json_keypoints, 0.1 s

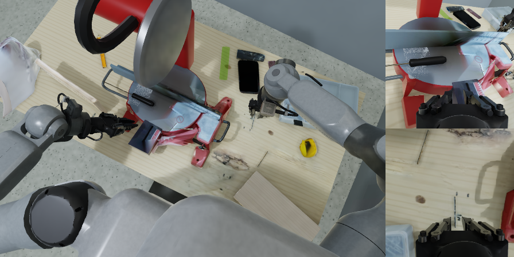R 513 -46 36, 0 1 -100, -19 98 1, 23. L 262 327 132, 52 -48 -70, -35 -87 34, 23. Camera 100 19 1022, 25 13 -96, 44 -90 0
{"right": {"points": [513.5, -46.2, 156.4, 517.5, -66.6, 36.3, 509.1, -24.5, 36.5]}, "left": {"points": [198.9, 385.0, 216.7, 254.3, 308.8, 139.4, 269.2, 346.1, 125.0]}}

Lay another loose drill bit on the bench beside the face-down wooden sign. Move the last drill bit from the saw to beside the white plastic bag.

{"right": {"points": [513.5, -46.3, 156.5, 517.6, -67.4, 36.4, 509.1, -23.9, 36.7]}, "left": {"points": [205.0, 375.4, 214.4, 258.0, 296.1, 138.3, 275.7, 333.7, 124.1]}}
